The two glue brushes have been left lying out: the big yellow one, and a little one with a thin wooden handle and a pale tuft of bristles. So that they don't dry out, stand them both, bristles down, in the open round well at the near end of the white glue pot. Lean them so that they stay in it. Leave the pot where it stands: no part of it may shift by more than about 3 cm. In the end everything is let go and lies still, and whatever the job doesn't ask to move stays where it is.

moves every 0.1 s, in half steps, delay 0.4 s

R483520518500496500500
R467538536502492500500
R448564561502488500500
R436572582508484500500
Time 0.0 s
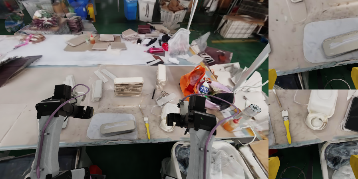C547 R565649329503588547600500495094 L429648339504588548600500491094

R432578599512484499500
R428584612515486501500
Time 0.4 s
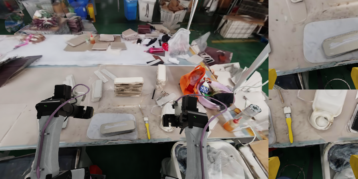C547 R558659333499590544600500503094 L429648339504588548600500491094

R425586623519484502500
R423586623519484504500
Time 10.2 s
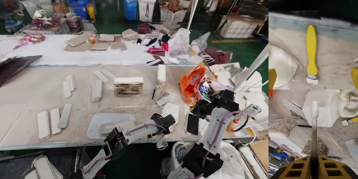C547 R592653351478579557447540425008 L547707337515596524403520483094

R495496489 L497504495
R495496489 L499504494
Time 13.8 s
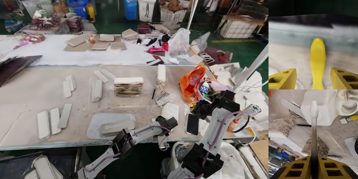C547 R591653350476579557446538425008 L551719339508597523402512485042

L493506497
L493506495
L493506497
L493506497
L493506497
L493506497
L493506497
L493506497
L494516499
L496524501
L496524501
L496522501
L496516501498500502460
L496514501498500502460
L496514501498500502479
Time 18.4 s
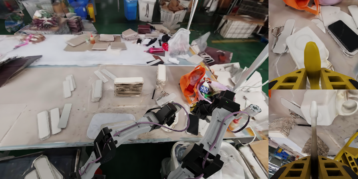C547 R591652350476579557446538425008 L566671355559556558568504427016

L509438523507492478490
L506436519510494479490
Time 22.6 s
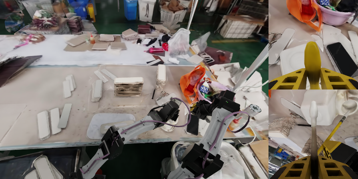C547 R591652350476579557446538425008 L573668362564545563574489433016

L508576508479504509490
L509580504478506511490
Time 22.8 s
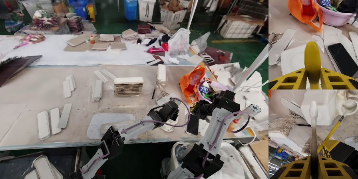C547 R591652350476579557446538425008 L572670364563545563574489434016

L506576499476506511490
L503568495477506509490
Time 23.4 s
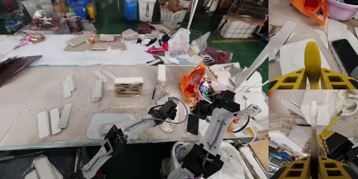C547 R591652350476579557446538425008 L573678368562551560575484436016

L496536493490502508490
L496530493491502506490
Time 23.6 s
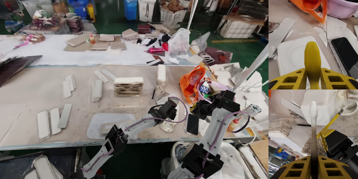C547 R591652350476579557446538425008 L574681368562553558575483436016

L496528493493504506530
L496528493493504506529
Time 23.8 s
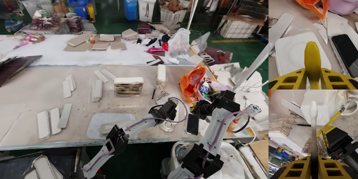C547 R591652350476579557446538425008 L574683367561556556575482436016

L498528492493504506523
L498526492493504506500
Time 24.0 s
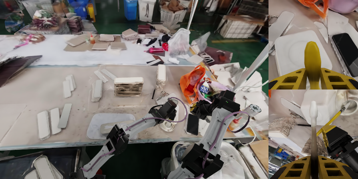C547 R591652350476579557446538425008 L573683367561556556575482436016

L498528492495504505500
L498526492495504505500
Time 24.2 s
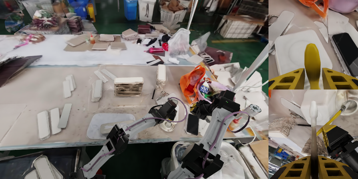C547 R591652350476579557446538425008 L573683368561556556575482437044

L498528492493504506500
L498528492493504506500
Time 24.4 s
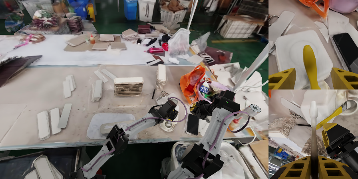C547 R591652350476579557446538425008 L573683368561556556575482437044

R484520503495500515492 L473512471495504505500
R467538509488500529492 L448498452495506505500
R448568516481502551492 L411482423504520499500
R435596520472502568492 L399432412519534484500
R426618527462502580492 L392400407536548469540
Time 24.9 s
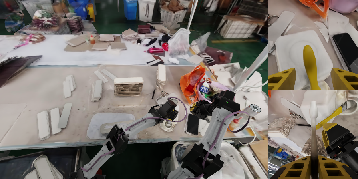C547 R591652350476578557446538425008 L573684368561556556575482437044

R424624529459504585492 L395390413549554461540
R430610526461506576492 L406410416553556464531
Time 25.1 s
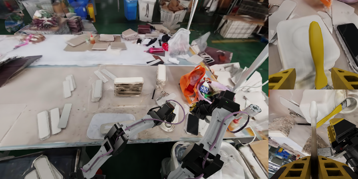C547 R589653350472577557442533426008 L565692362557564552576484437044

R437596520466508567492 L416434416553556470511
R451578519477506546492 L434448422548550475506
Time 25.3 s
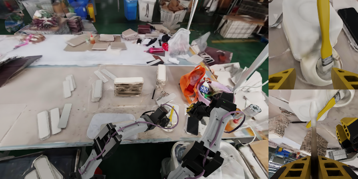C547 R584661352459575551438517424008 L553689354563561549570484430063

R459572517486504532492 L443456429545544480500
R470552513492502520492 L472458447533534484500
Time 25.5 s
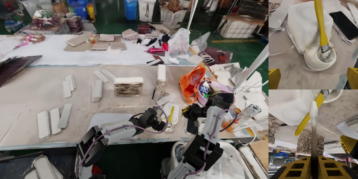C547 R580670354445571544435497424008 L542683348573550547561485422088

R480536511495502513492 L492466463524524489500
R487522507496500511492 L505476474515518493500
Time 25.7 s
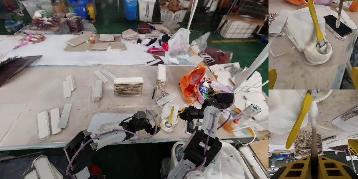C547 R576676355438567541435485426008 L535682344580541544552490415093

R486520503494500511492 L501490477507514496500
R485520499492500512492 L497500478504510499500
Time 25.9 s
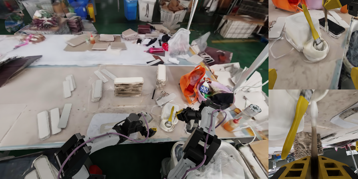C547 R574680356436565541435482426008 L531679340584534541545495411093

R485522497492500512492 L495502479504510501500
R485522497492498512492 L494504481502508502500
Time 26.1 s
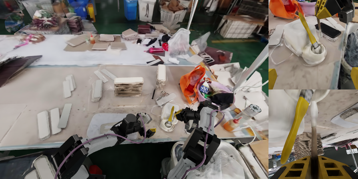C547 R574680357436565542434483426008 L532676340587530540542498409093

R485522495492498512492 L494506481502508502500
R485520495492498512492 L494506481502508502500
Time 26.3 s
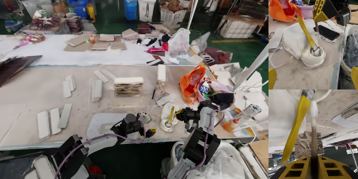C547 R575680357436565542434483426008 L532676340587529539541498409093

R485520495492498510492 L494506481502508502500
R485522495492498510492 L494506481500508502500
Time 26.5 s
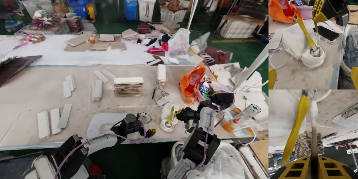C547 R575680357436565542434483427008 L532675340588529539541499409094

R485520495492498510492 L494506481500508502500
R485522495492498510492 L494506481500508502500
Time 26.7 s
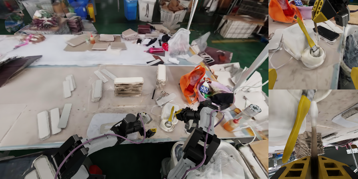C547 R575680357436564542434483427008 L533675340588528539541499409094

R485522495492498510492 L494506481500506502500
R472528494492498510492 L494506481500506502500
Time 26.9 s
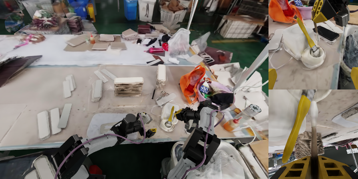C547 R575680357436564542434483427008 L533675340588528539541499409094

R459536493492498510492 L495504485500506502500
R451540492493498508492 L497500486502506502500
R452530494497498505492 L497500486502506502500
R463518498 L495500487
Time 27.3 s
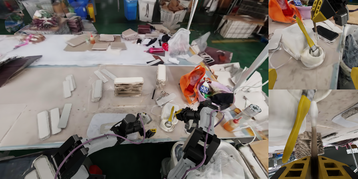C547 R574680357436564542434483427008 L532676339588529538540499409094

R473516500 L495500487
R481514498 L495500487
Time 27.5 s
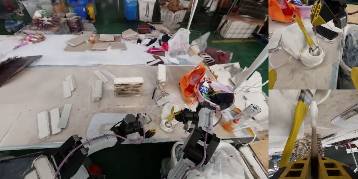C547 R571685356434564540435479427008 L532676339588529538540499408094

R485512497 L495500487
R487508495 L495500487
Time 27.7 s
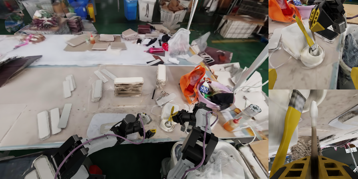C547 R568686356435564540436480426008 L532676339588529538540499408094

R484504493 L495500489
R484506491 L499502494
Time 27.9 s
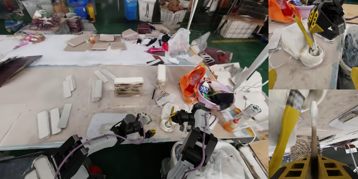C547 R568687356435564541435481426008 L532676339588529538540499408094

R484506491 L499506496
R484506491 L500508498
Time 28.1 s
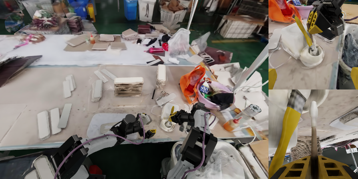C547 R568688357435564541435482426008 L532676338588528537539500408094

R484504491 L500508500
R483504489 L500506500
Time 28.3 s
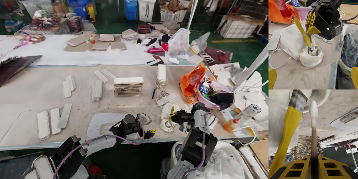C547 R568688357436564541435482426008 L532675337589528537538500408094

R483504489 L500506500
R484504491 L500506500
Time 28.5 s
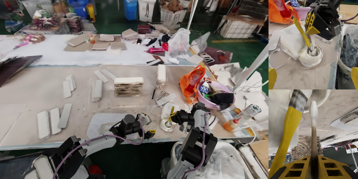C547 R568688357436564541435482426008 L532675337589528536538500407094

R484504491 L500506500
R484504491 L500506500
R484504491 L500506500
R484518491495500505492 L500506500
R486530491495500505492 L500506500
R490538494 L500506500
R496538501 L500506500
R498538502 L500506500
R499540504 L500504500
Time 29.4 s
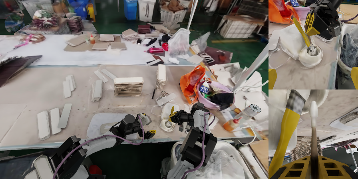C547 R567690356435564540435479427008 L532675337589528536538500407094

R498538502 L500504500
R498536502497500503492
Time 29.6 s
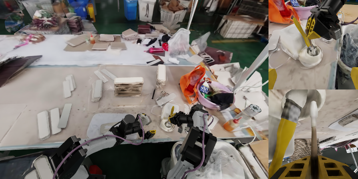C547 R566692355435564540435479427008 L532675337589528536538500407094

R497530503495500503492
R496526501495500505492
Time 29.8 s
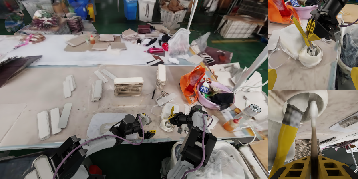C547 R566694355435564541435480427008 L532676337589528536538500407094

R496526499493498506492
R496526499493498506492
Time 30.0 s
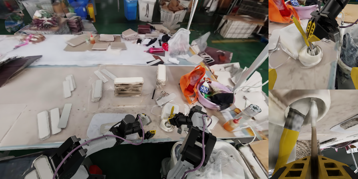C547 R567695356435564541435481427008 L532676337589529536538500407094

R496526499493498506492
R496526499493498506492
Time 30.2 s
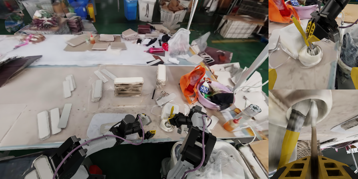C547 R567695356436564542435482427008 L532676337589529536538500407094

R496524499493498506514
R496524499493498506514
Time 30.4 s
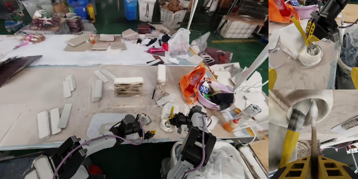C547 R567695356436564542435482427008 L532676337589529536538500407094

R496524499493498506511
R496524499493498506500
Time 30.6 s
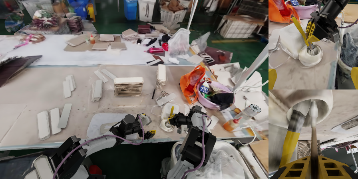C547 R567695356436564541435482427008 L532676337589529536538500407094

R496522499493498506500
R496518499495500503500
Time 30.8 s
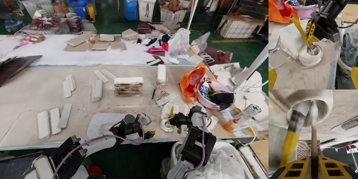C547 R567696356436564541435482427020 L532676337589529536538500407094

R496506499
hold
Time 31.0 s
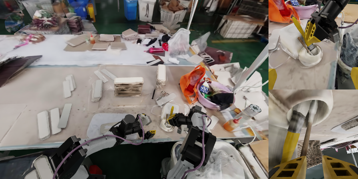C547 R567696356435564541435481427021 L532676337589529536538500407094

R510488490
R525474482
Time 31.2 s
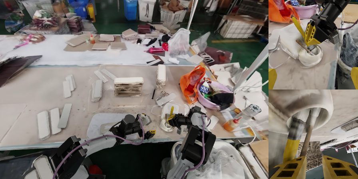C547 R567698356434564539435478427021 L532676337589529536538500407094

R542454468505500497500
R555434461510500492500
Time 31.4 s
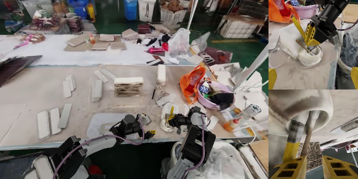C547 R566698356434564539435478427021 L532676337589529536538500407094

R562420445517500486540
R558402436524498480540
R549396434528496477540
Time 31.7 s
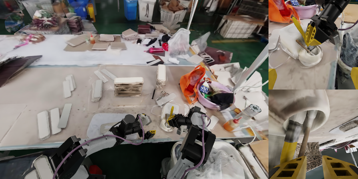C547 R568697355434564539436478427021 L532676337589529536538500407094

R542400438525496476534
R523434456517494484525
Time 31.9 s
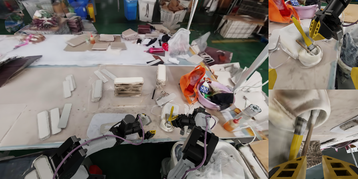C547 R573693352435564541434481427039 L532676337589529536538500407094

R508464472508494490508
R500482484503496493500
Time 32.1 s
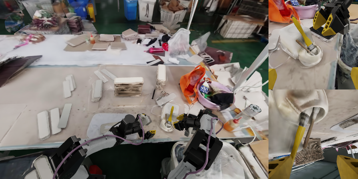C547 R578686347439564546433489427069 L532676337589529536538500407094

R502488489503498495500
R502488491503498495500
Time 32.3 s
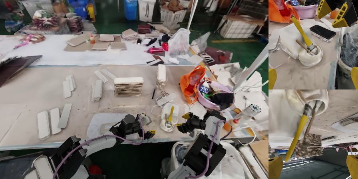C547 R581679344442564550433497426093 L532676337589529536538500407094

R504488491503500495500
R502488491
